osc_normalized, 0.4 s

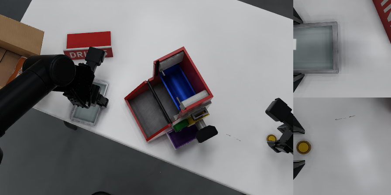R 512 -220 53, 5 21 -98, 97 -24 0, 48. L 383 341 3, 0 0 -100, 16 -99 0, 80. Camera 217 66 1075, 23 11 -97, 42 -91 0

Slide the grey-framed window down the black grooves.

[0.000, 0.000, 0.000, 0.000, 0.000, 0.000, 0.11, 0.006, 0.000, 0.188, 0.000, 0.000, 0.000, -0.32]
